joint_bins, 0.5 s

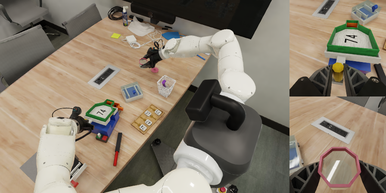R joints 6 -20 -41 -67 76 -5 23, 555 -456 148, 74 28 -61, 49 -85 20, 54. L joints -9 -43 29 -85 -71 21 -29, 529 101 180, 30 -57 -77, -92 -40 -6, 18. Camera 31 322 956, 34 -52 -78, -83 -56 1

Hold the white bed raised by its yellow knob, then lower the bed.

83 101 134 177 177 120 144 37 128 128 128 128 128 128 128 0
